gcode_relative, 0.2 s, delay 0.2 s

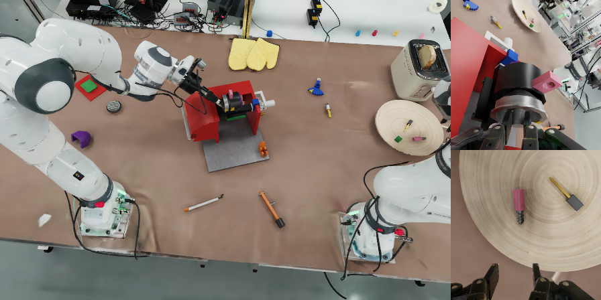R 408 -875 121, -10 -24 -97, 97 19 -15, 42. L 348 88 235, -23 -83 -50, -67 -24 71, 16. Camera -283 28 1110, 44 3 -90, 9 -100 1

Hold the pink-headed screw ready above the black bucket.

T1 G91 G1 X-3.6 Y12.4 Z-16.3 A0.6 B-0.6 C0.4 S30.3
T2 G91 G1 X0.8 Y-2.3 Z0.5 A0.0 B0.0 C0.0 S0.3
